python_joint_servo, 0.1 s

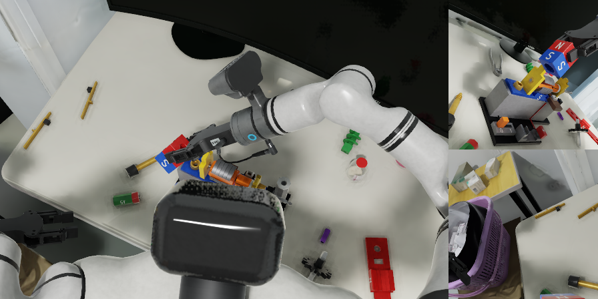R joints 53 97 -116 -89 -91 -63 -183, 297 102 225, -5 75 -66, 82 -35 -46, 39. L joints 22 -69 104 64 37 92 -92, 149 276 189, 33 -87 -36, -61 -49 62, 47. Camera -44 -20 981, 42 5 -91, 13 -99 0
right.servo_j([0.932, 1.685, -2.018, -1.550, -1.586, -1.096, -3.189])
right.gripper.move(0.039)
left.servo_j([0.386, -1.200, 1.814, 1.122, 0.637, 1.602, -1.608])
left.gripper.move(0.047)

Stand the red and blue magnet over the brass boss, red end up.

right.servo_j([1.154, 1.667, -2.086, -1.515, -1.701, -1.170, -3.069])
right.gripper.move(0.000)
left.servo_j([0.369, -1.182, 1.832, 1.110, 0.630, 1.610, -1.669])
